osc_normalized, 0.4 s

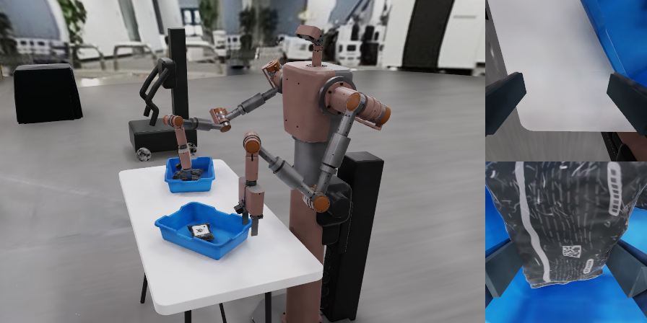R 502 -288 51, -14 7 -99, -22 -97 -3, 66. L 458 416 135, 3 0 -100, 1 -100 0, 78. Camera 943 1677 868, -32 -88 -34, -94 34 0

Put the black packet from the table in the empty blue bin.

[0.002, -0.013, -0.092, 0.000, 0.000, 0.000, 0.36, 0.000, 0.000, 0.000, 0.000, 0.000, 0.000, -0.98]
